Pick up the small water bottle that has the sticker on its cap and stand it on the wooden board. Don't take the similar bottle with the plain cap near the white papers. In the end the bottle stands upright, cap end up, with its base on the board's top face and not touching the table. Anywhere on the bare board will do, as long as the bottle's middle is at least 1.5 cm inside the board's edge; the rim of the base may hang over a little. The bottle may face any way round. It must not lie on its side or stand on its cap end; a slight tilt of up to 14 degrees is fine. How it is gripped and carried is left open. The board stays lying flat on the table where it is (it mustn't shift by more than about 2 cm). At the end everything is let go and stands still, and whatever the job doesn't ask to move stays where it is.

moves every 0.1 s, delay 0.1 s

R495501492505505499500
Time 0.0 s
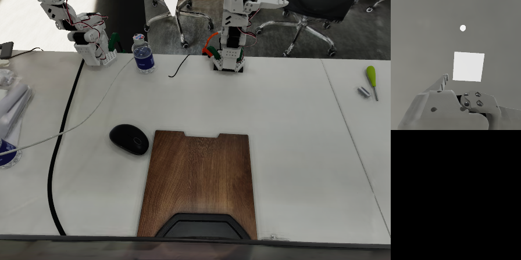C559 R528536367497401484402499520120

R489502485511510498500
R476507475519518494487
R466510471523524492487
R452516473527528487481
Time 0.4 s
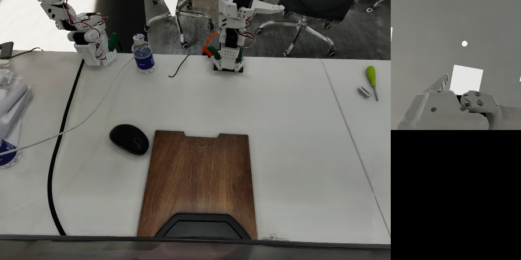C559 R522538360489407466406499535113

R442522477529531483488
R438527490526531481483
R438530500524530479488
R440533513520530477484
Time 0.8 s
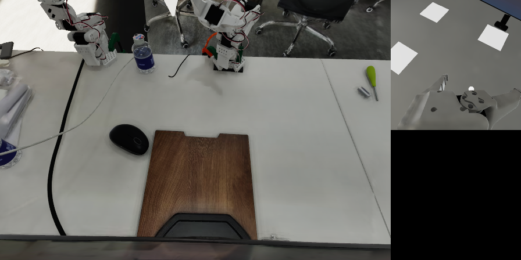C559 R497549351446437445430498571090

R443535522518529476490
R449538532515528475485
R455538539512527475490
R463539545509527474488
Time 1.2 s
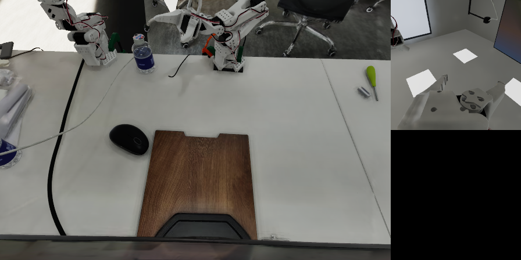C559 R479562359415469457456498590076

R469540549507526473492
R479536548504524476495
R486532546502522478500
R493526539500518483500
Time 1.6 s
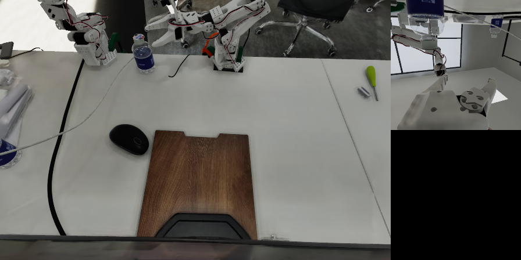C559 R467579377401510490489498599066

R497521533499515486500
R500514523499511490500
R500509517499508494500
R500504511500505498500
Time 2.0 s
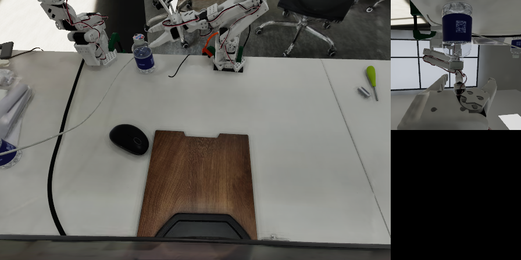C559 R466586386403525503503499600066

R500501506500503499500
R500499504
R500499504
R500499504
R500499504
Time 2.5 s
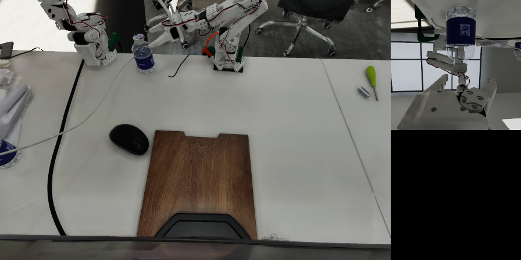C559 R466587387403526505505499600066

R500499502
hold
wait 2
R488504502
R476509504499501500500
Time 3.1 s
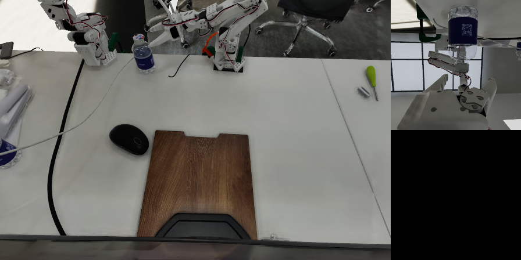C559 R465586388403525506506499600066

R473515499499499498500
R474515493499497497500
R482510488499495498484
R490507484500494499484
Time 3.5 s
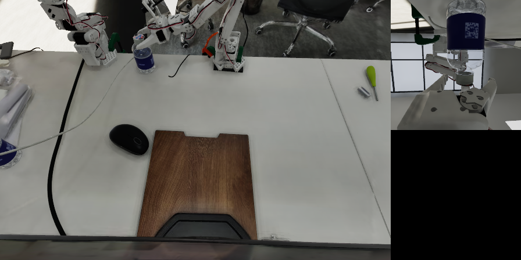C559 R455590388404526505505500600062

R496502487500495500460
R499501492500497500460
R500500496500498500467
R500500496500499500485
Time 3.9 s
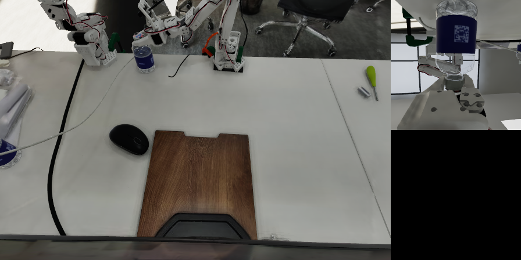C559 R454591385403526502502500600025

R500500496500499500485
R500500496500499500485
R500492497
R500484498
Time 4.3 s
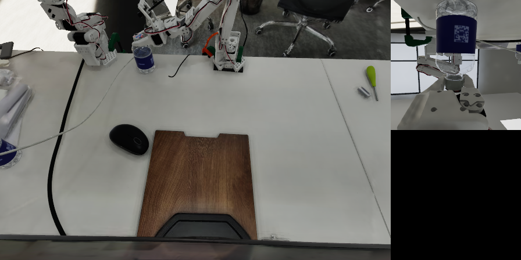C559 R453591385404527501501500600025

R501480495500498500490
R501475493500497503490
R501482495500498504490
R501491497
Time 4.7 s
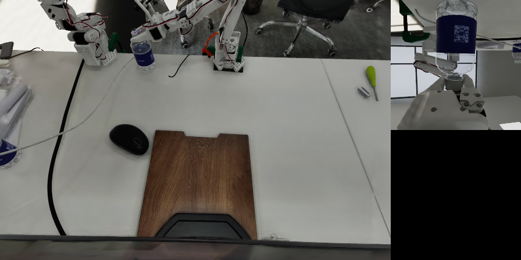C559 R454585383404529499499500600025

R500496499
R500497499
R500497499
R500497499
R500497500
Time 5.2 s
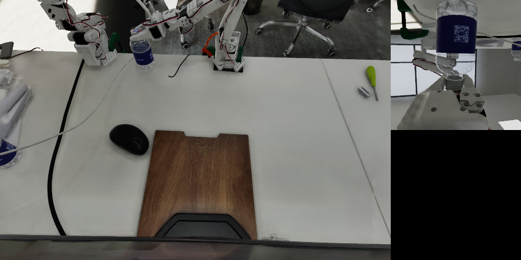C559 R454585383404528499498500600025

R500498500
hold
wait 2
R503499491500496500490
R506499482500493500490
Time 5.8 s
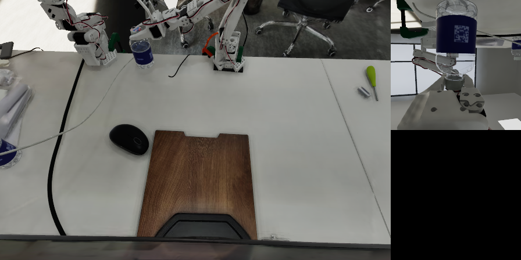C559 R454584382404527498498500600025

R511499468500487499490
R515501459500483498490
R519500447501478499490
R522500439500474499490
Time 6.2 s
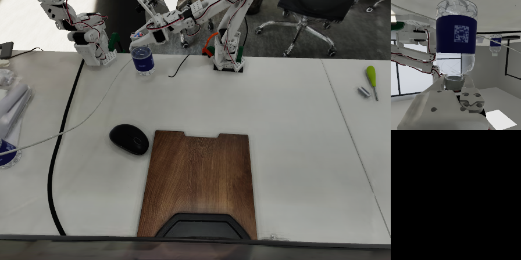C559 R458582369405525480479500598025

R524501435501472499490
R525502435501473499490
R524503435501474499490
R524505435502475498490
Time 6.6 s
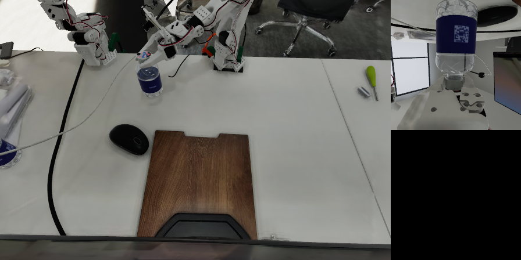C559 R468580344419524447445500584025

R523506436501477499490
R524508437501478499490
R522511444502482499490
R519512450502485499490
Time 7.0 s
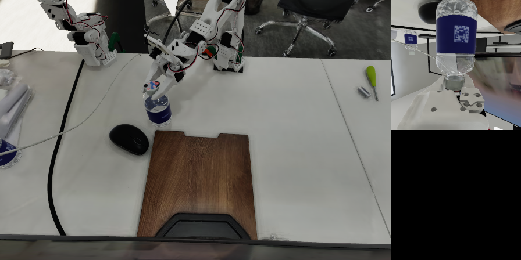C559 R478580316441523423421500561025

R514517462502489499490
R511520471503492498490
R506520484503496498490
R503517492
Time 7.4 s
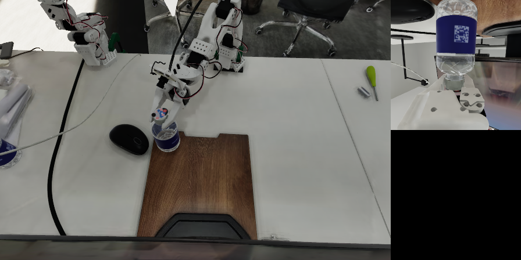C559 R482585304450525417414500551025

R501516498
R500514499
R500510500
R501508501
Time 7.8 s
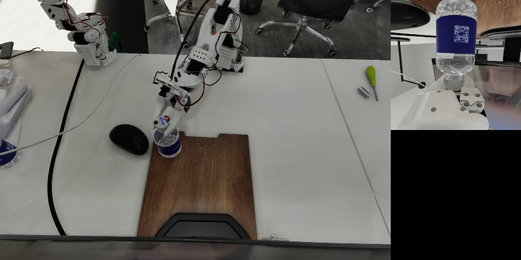C559 R482588303451524416414500551025

R501506501
R500506501
R500505501
R500505501
R500505500
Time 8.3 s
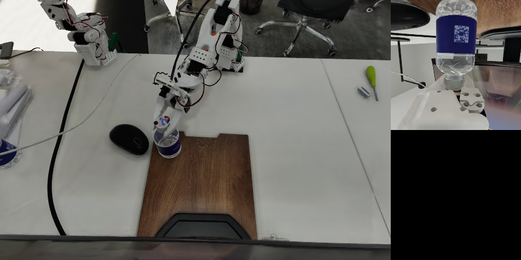C559 R482588303451524416414500551025

R500504500
R500503500
R500503501
R500503501
R500502500
R500502500
hold
R497500502501501500521
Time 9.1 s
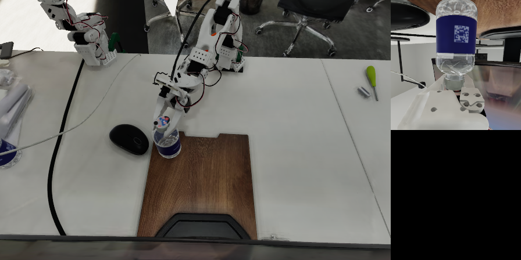C559 R482588303451524416414500551025

R495499503501502500521
R490496507500503501538
R487493510499505501525
R493488519499505501515
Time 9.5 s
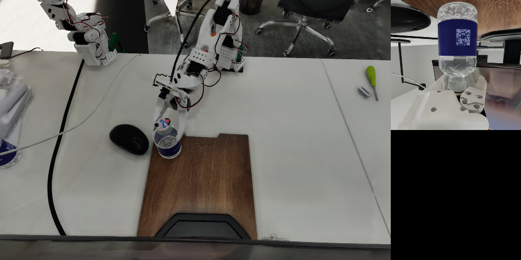C559 R481590304450526418415500552062

R500484525499504501500
R507472530498503502500
R513467533497503502500
R511469527497502503500
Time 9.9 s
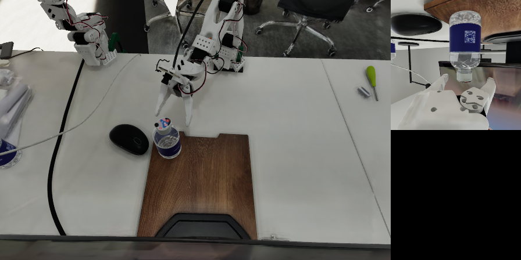C559 R484586313448529420416500554065

R507473520497502503500
R501483511497502502500
R498490505498502502500
R497495504
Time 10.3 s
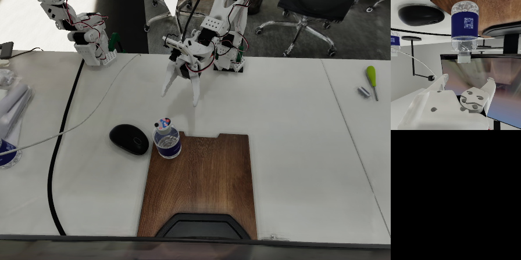C559 R487580319447528420416500555065

R497494503
R496494503
R497493503498501502500
R498495502
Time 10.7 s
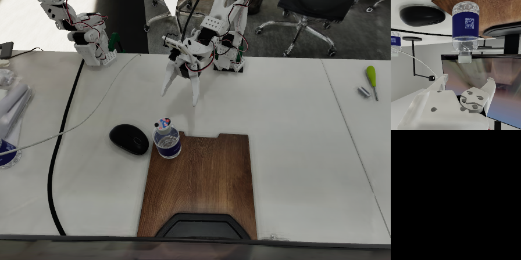C559 R486579319446527420417500556065

R499497501
hold
hold
hold
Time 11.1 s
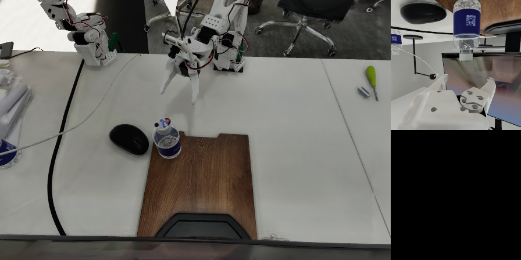C559 R486579319446526420417500556065

hold
hold
hold
hold
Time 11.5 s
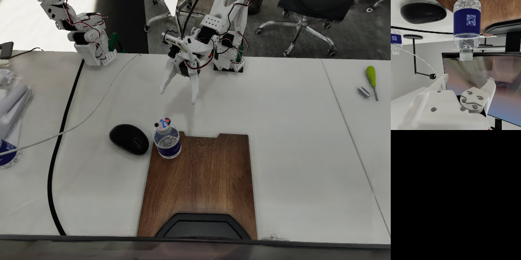C559 R486578319446526420417500556065

hold
hold
hold
hold
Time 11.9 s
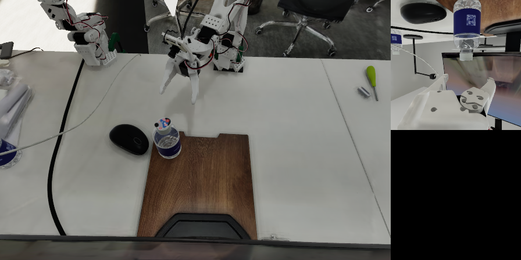C559 R486578319446526420417500556065

hold
hold
hold
hold
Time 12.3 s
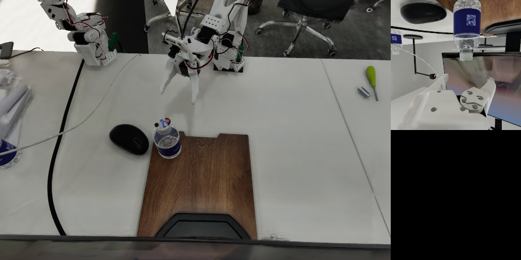C559 R486578319446526420417500556065

done
